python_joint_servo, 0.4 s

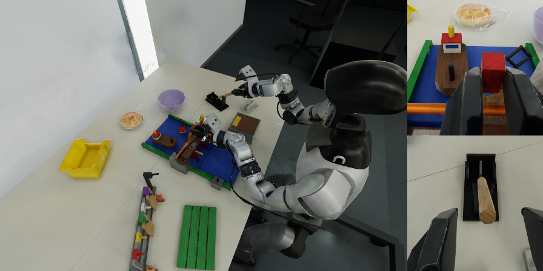R joints -39 -31 -23 -18 91 80 -78, 359 -261 152, 79 -30 -53, -34 -94 1, 42. L joints -42 -2 -27 5 -24 30 45, 422 -1 119, 99 -2 -16, -2 -100 1, 12. Camera 143 435 701, 31 -56 -77, -88 -48 0
right.servo_j([-0.687, -0.544, -0.401, -0.313, 1.596, 1.393, -1.359])
right.gripper.move(0.042)
left.servo_j([-0.736, -0.039, -0.473, 0.087, -0.416, 0.518, 0.792])
left.gripper.move(0.012)

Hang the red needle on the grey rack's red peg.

left.servo_j([-0.763, -0.039, -0.456, 0.049, -0.426, 0.581, 0.805])
left.gripper.move(0.000)
